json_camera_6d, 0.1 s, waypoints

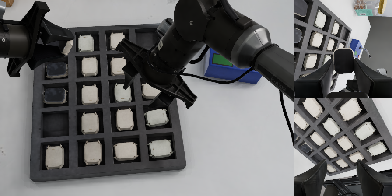R -11 -12 641, -40 46 79, 77 63 3, 52. L -166 -106 645, 68 -9 73, 53 -63 -57, 38. Camera 724, 5 -41 -91
{"right": {"position": [-0.011, -0.012, 0.641], "rotation": [0.491, -0.625, 0.608, 0.773, 0.633, 0.026], "gripper": 0.052}, "left": {"position": [-0.166, -0.106, 0.645], "rotation": [-0.508, -0.770, 0.387, 0.525, -0.633, -0.569], "gripper": 0.038}}

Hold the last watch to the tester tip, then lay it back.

{"right": {"position": [0.045, -0.071, 0.592], "rotation": [0.514, -0.286, 0.809, 0.334, 0.935, 0.119], "gripper": 0.053}, "left": {"position": [-0.074, -0.121, 0.617], "rotation": [-0.506, -0.510, 0.696, 0.229, -0.857, -0.462], "gripper": 0.027}}
